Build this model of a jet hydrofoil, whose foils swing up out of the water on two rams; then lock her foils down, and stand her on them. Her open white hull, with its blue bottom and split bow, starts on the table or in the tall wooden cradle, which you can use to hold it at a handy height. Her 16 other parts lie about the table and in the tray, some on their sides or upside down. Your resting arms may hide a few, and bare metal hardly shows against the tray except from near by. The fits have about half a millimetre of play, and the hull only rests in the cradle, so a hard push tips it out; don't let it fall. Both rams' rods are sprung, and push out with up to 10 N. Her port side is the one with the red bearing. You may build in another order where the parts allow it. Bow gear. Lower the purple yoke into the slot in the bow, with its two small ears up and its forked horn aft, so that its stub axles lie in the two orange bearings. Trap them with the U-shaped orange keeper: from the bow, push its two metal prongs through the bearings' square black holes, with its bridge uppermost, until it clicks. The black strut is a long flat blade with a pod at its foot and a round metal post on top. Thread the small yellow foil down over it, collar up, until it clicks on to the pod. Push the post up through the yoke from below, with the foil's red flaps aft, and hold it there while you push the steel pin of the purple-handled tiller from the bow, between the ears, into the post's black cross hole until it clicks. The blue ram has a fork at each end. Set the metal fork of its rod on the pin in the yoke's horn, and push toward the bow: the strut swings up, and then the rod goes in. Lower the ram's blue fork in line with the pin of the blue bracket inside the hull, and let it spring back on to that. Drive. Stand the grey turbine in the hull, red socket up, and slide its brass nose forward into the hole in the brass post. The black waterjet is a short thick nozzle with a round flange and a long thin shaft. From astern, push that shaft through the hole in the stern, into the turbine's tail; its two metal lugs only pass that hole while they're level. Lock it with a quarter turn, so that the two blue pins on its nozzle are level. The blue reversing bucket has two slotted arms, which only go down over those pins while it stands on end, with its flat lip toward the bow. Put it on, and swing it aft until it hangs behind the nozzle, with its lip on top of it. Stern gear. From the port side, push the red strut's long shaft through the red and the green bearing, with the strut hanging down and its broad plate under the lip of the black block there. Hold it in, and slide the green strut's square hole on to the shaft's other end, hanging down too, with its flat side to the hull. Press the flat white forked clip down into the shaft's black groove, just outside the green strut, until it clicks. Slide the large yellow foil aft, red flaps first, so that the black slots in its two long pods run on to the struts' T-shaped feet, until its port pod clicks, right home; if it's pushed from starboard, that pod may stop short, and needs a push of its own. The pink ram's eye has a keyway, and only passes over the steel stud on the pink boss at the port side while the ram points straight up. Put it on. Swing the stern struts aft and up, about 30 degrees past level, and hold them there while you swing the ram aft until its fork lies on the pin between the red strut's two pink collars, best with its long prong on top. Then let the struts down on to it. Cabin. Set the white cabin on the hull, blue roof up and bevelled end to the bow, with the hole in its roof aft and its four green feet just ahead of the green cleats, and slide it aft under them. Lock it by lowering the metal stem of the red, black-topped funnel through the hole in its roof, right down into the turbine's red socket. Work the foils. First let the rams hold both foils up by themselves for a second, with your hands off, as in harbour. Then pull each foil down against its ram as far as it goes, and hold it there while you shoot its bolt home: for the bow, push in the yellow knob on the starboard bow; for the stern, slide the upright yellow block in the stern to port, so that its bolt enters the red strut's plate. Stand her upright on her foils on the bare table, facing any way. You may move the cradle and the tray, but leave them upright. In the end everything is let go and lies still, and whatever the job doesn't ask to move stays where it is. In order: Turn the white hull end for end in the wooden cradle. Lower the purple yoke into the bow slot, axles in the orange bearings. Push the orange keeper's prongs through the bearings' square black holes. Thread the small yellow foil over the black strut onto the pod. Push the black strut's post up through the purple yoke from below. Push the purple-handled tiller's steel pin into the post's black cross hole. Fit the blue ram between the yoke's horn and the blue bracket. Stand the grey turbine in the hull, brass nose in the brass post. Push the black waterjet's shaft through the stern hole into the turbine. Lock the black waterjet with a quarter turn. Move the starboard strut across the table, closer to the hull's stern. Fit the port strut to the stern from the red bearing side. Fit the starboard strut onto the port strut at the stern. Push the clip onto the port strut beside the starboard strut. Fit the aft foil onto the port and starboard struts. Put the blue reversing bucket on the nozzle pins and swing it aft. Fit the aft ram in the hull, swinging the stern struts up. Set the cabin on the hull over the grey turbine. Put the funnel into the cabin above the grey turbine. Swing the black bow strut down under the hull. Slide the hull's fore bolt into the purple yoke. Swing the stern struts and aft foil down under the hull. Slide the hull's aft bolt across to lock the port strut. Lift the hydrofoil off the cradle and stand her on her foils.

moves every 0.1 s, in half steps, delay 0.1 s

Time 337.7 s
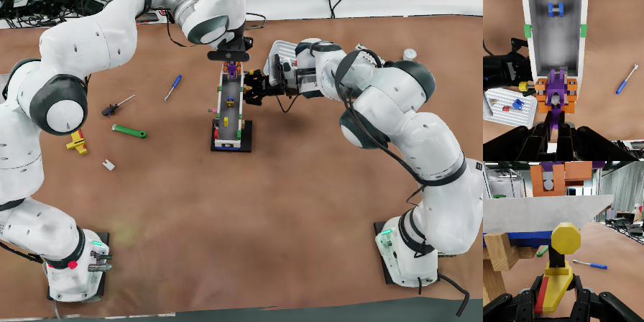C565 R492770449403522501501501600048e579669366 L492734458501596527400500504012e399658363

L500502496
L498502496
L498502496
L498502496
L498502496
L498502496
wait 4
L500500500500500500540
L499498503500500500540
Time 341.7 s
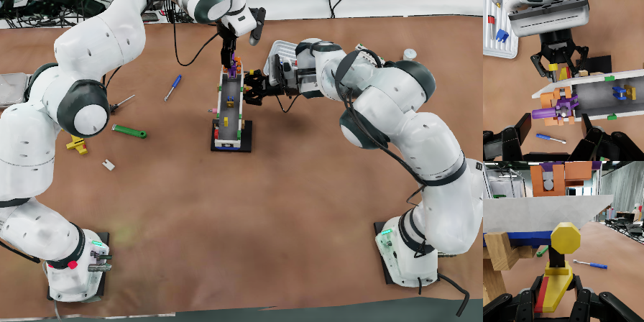C565 R492770449403522501501501600048e579669366 L490733452499600500486500401072e406666367

L510516515500482500500
L510518515500490500500
L511522517
L511518517
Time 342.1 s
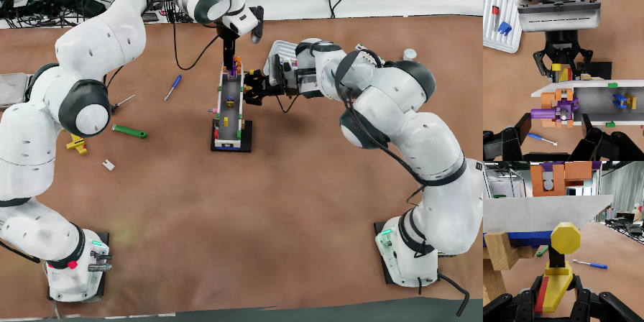C565 R492770449403522501501501600048e579669366 L490735451500600498495498400072e406667367

L511514517
L511514517
L511514517
L511514517
L513514516
L512510514
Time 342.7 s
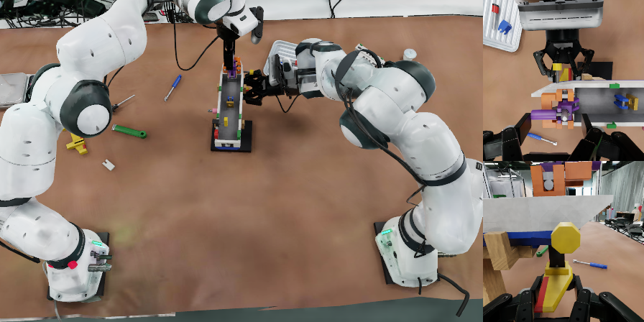C565 R492770449403522501501501600048e579670366 L490736452499600498496498400072e407667368

L511502511
L508490510
L504484509
L503482507
